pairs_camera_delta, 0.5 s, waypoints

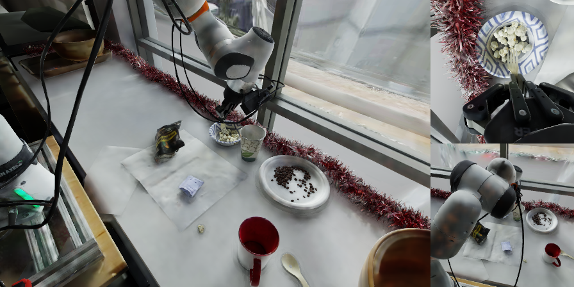R 29 -101 844, -29 54 79, -66 48 -57, 10. Camera 571, 1 -75 -66

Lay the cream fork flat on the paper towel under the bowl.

position x=+2 y=+7 z=+12 rotation rx=-0.3 ry=-0.6 rz=-1.0 grip=-10
